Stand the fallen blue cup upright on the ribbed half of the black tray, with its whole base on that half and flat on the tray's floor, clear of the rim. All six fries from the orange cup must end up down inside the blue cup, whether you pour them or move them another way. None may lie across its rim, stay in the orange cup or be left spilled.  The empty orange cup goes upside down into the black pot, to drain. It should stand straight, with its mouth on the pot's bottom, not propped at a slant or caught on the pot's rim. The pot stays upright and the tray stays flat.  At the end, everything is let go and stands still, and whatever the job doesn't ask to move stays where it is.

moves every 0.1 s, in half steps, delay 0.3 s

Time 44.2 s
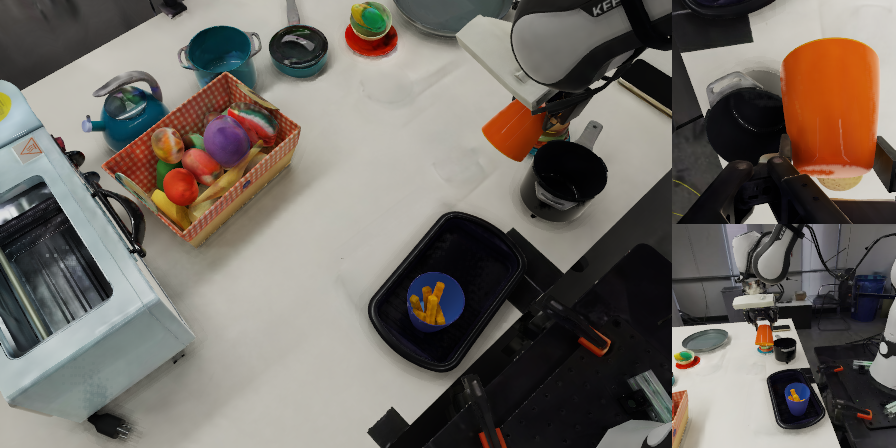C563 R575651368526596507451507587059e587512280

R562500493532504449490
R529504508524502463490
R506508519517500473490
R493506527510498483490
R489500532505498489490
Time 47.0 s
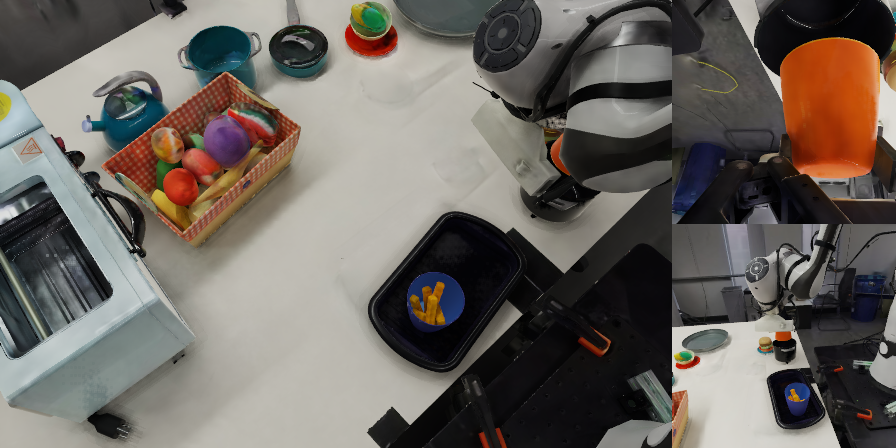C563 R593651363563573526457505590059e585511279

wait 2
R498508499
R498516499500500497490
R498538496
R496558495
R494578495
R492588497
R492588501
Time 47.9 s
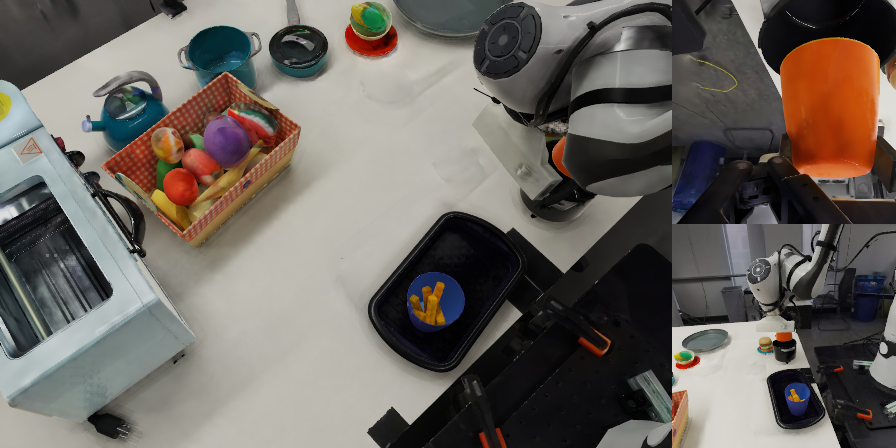C563 R593652362563572527456505590059e585512280

R493582507
R493568513
R495558514
R495550514
R495544514
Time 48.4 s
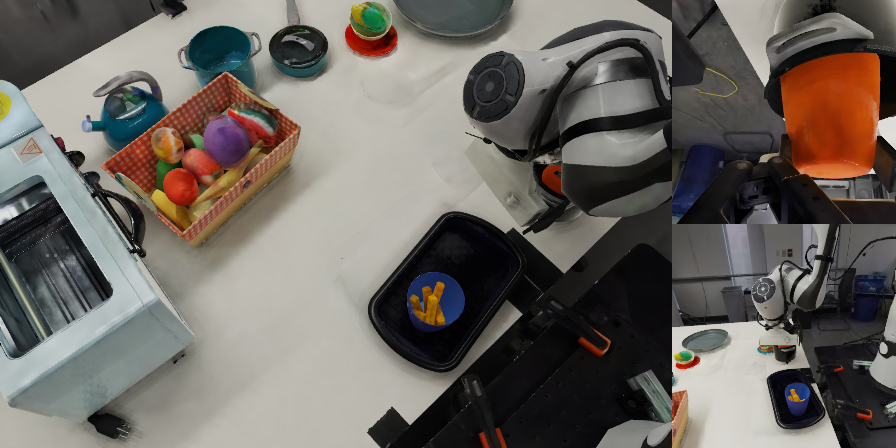C563 R593664359563573527456505590059e586516290

R496538512
R497536510
R497534510
R497534510
R497532510
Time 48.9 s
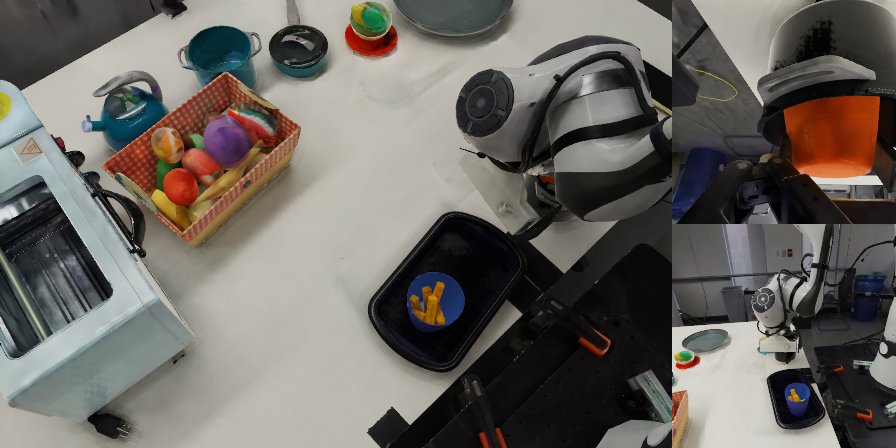C563 R592670360563573526456505590059e586520296

R499530509e483524530
R499524509e484520526
R496520509
R494518508
R496516509
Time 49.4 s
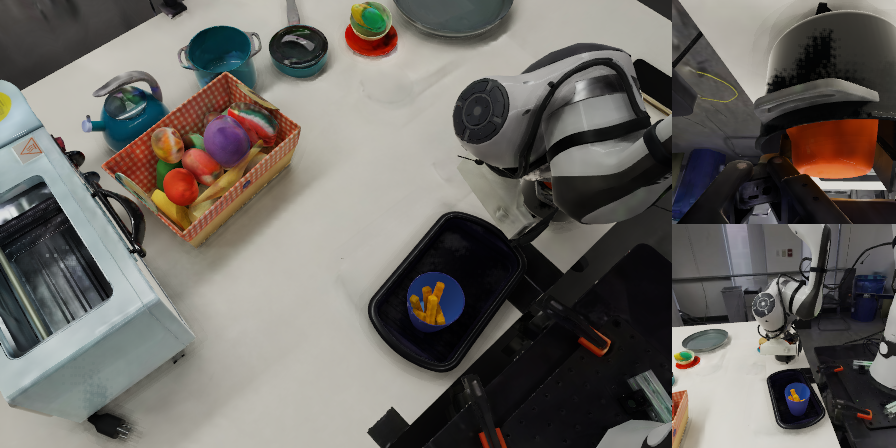C563 R592674360564572526457506590059e586522299

R497516508
R497516508
R496512505
R498508503
hold
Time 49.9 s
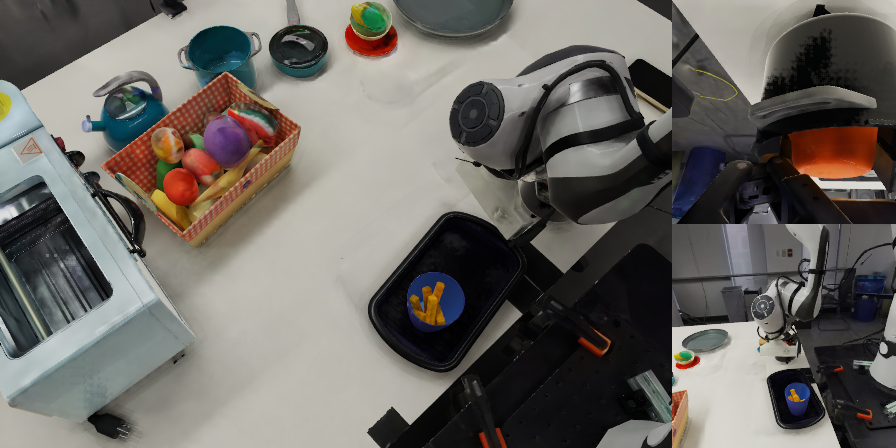C563 R592674360564572526457505590059e585523300

hold
R501496498
R501496498
R501496498
R501496498
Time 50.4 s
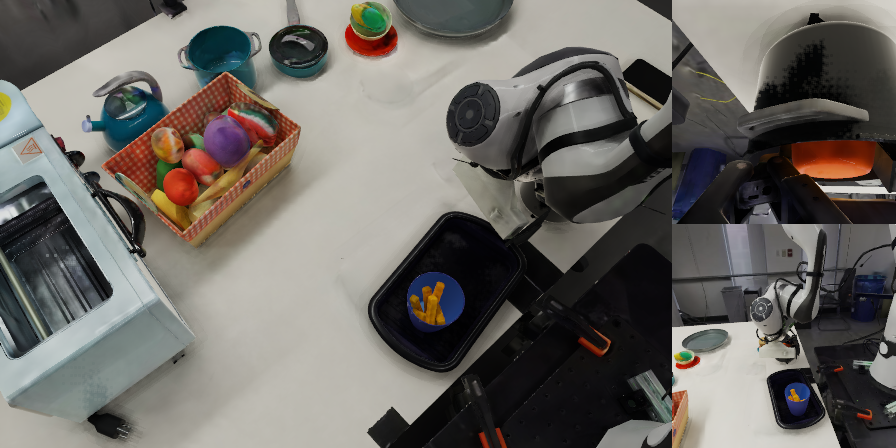C563 R592676361564572526457506590059e584524302

R501496498
R501496498
R501496498
R501496498
R501496498
R501496498
R501496498
R501496498
R501496498
R501498498
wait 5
R500500500498500499514
R500500500498500499511
R500500500498500499511
hold
hold
hold
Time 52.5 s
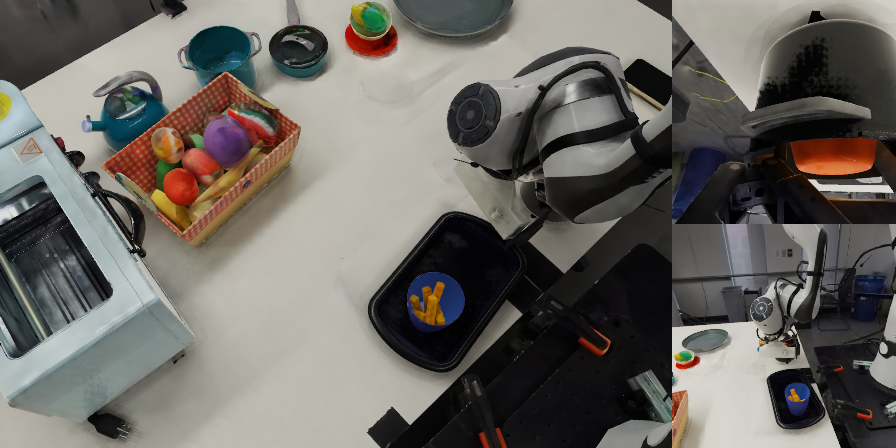C563 R592676361564572526457506590068e584524301

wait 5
R497492500
R500484500
R497462500
R497440500
R487414493500500500518
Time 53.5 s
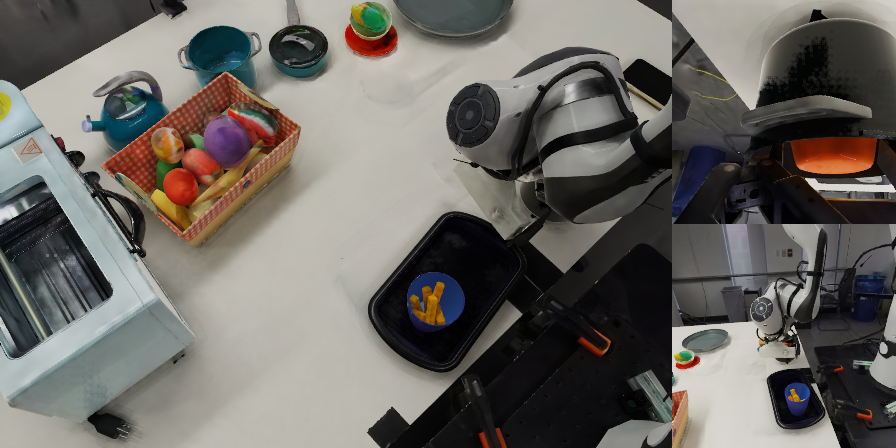C563 R592676361564572526456506590070e584523301

R479394485500500500518
R473390476500500500515
R471392472503500500506
R480414473
R489438475
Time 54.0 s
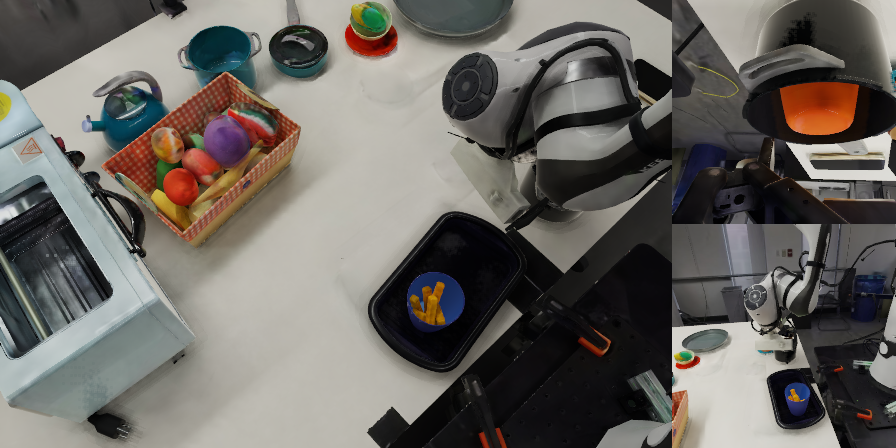C563 R588663362564572525457507590088e583518292

R497464480
R502482484
R503494490
R503498492
R502498494
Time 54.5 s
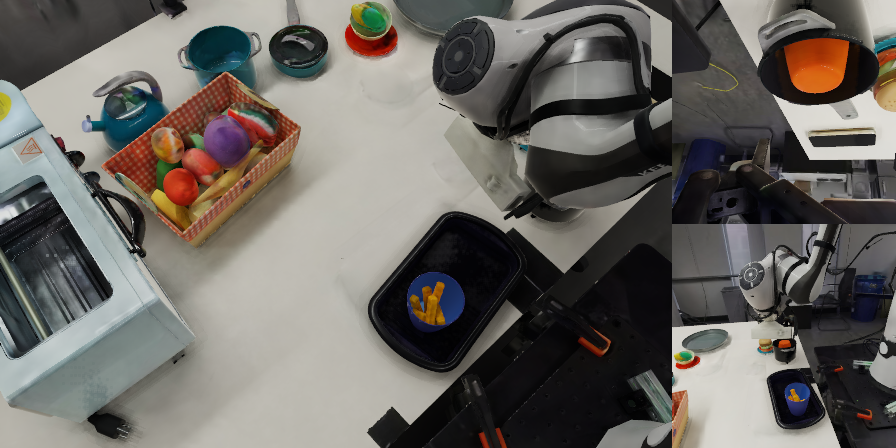C563 R584652359564572527456506590088e582512279

R502498494
R501498496
R501496498
hold
hold
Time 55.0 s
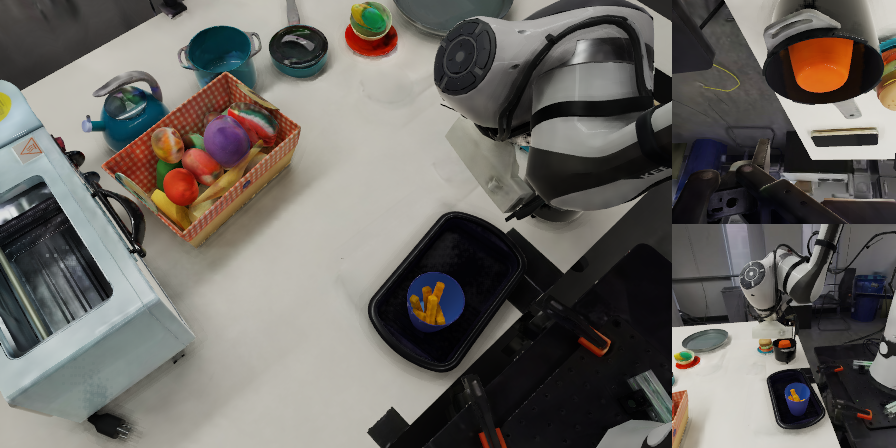C563 R584652358565572526457506590088e582512278

hold
hold
hold
hold
hold
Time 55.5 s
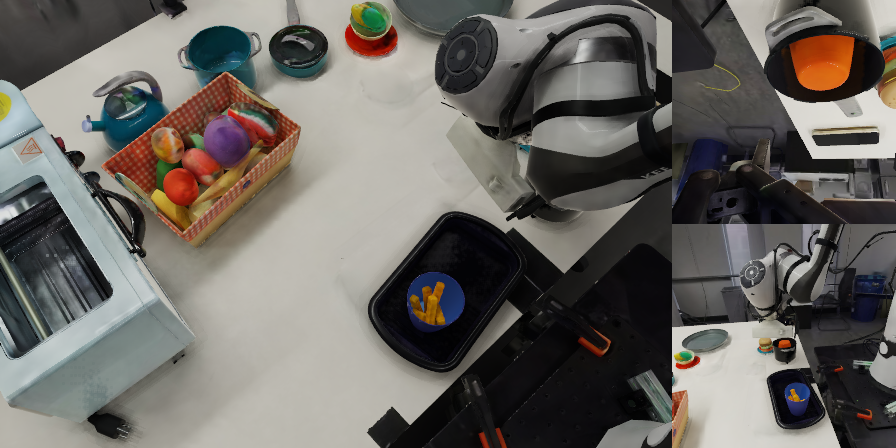C563 R585651358565572526457506590088e582511278

hold
hold
hold
hold
hold
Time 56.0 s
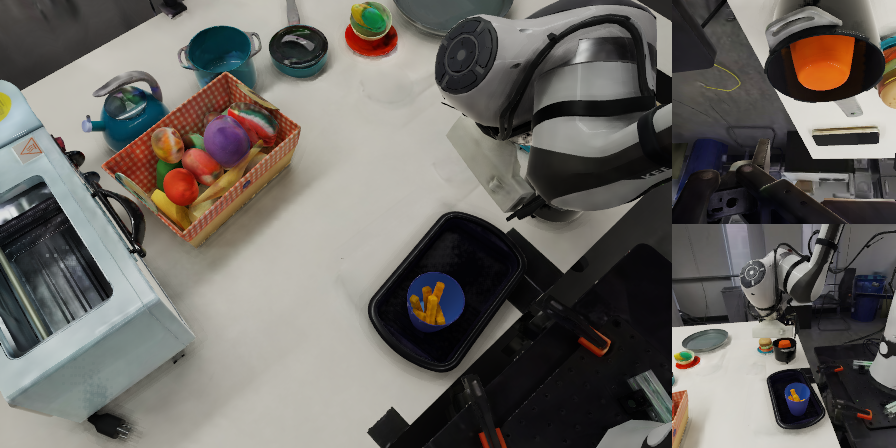C563 R585651358565572526457506590088e582511278

hold
hold
hold
hold
hold
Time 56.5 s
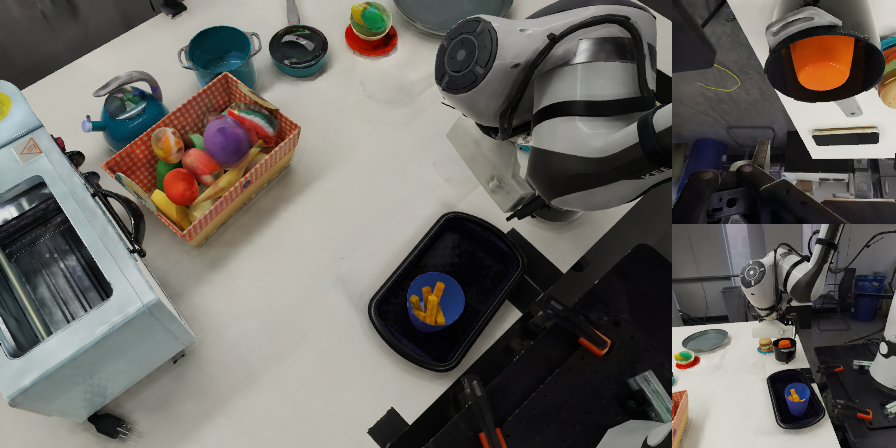C563 R584651358565572526457506590088e582511278

done
